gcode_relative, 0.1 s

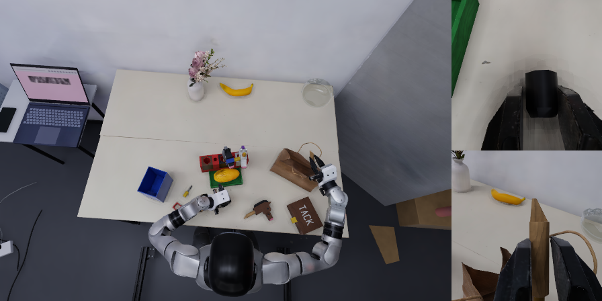R 392 -291 245, 90 40 -14, 42 -90 14, 13. L 244 21 22, 25 -66 -71, -93 -37 2, 21. Camera 66 27 1124, 35 2 -93, 8 -100 1

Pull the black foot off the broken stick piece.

T1 G91 G1 X0.1 Y0.3 Z-0.5 A0.0 B0.0 C0.0 S0.0
T2 G91 G1 X0.0 Y0.0 Z0.0 A0.0 B0.0 C0.0 S0.0
